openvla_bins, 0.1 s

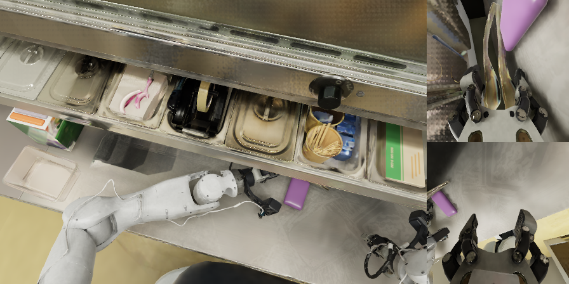R 422 279 716, 10 12 99, 63 76 -16, 83. L 213 82 860, 92 -21 32, -22 38 90, 67. Camera 864, 0 -42 -91

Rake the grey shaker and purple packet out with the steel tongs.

128 128 128 128 128 128 179 127 133 125 128 133 138 60
